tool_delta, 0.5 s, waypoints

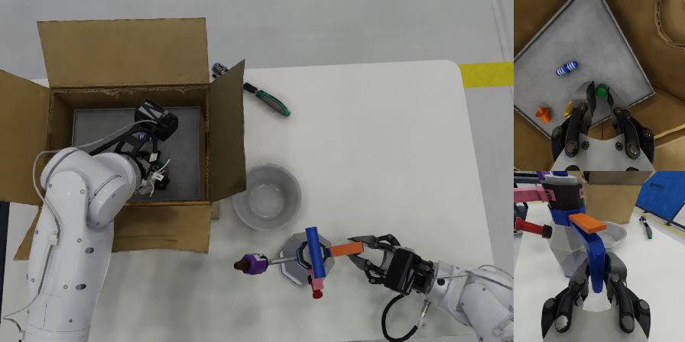R 171 873 77, -91 10 40, 40 -7 91, 18. L -184 852 223, 23 91 36, 84 0 -54, 19. Camera 970, 0 97 25, 100 0 0

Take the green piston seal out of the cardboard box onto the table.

R503511427459497505482 L551534403474538501481
